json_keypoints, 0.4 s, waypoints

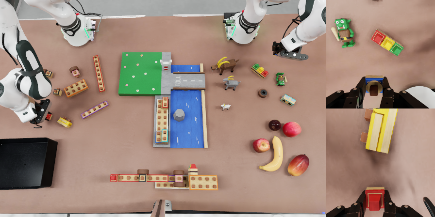R 532 -630 15, 0 0 -100, 97 -24 0, 31. L 236 632 160, -24 5 -97, -24 -97 1, 31. Camera 855 34 1047, -33 -1 -94, 0 100 -2
{"right": {"points": [532.0, -629.8, 134.8, 507.4, -623.5, 14.7, 557.3, -636.0, 14.8]}, "left": {"points": [264.2, 625.7, 276.8, 229.9, 606.9, 160.6, 242.0, 656.2, 160.1]}}

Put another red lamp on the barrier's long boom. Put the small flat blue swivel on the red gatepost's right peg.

{"right": {"points": [532.2, -629.7, 134.8, 522.7, -627.3, 14.8, 542.1, -632.1, 14.9]}, "left": {"points": [376.6, 500.1, 287.8, 345.5, 495.7, 171.6, 348.9, 515.4, 171.6]}}
